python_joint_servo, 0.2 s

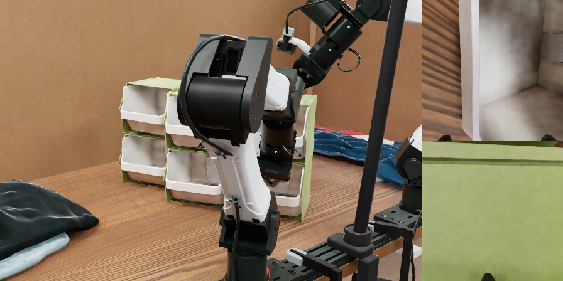R joints 35 61 68 -57 2 0, 237 -94 268, 54 35 -76, 55 -84 1, 0. L joints -61 54 31 -27 -10 -94, 158 29 126, 47 -46 -75, 43 -63 65, 44. Camera -562 789 489, 74 -61 -27, -64 -77 0
right.servo_j([0.617, 1.071, 1.189, -0.995, 0.034, 0.006])
right.gripper.move(0.000)
left.servo_j([-1.073, 0.943, 0.546, -0.475, -0.172, -1.633])
left.gripper.move(0.044)

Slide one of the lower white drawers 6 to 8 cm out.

right.servo_j([0.606, 1.090, 1.134, -0.996, 0.014, 0.001])
left.servo_j([-1.015, 1.096, 0.451, -0.262, -0.133, -1.568])
left.gripper.move(0.042)
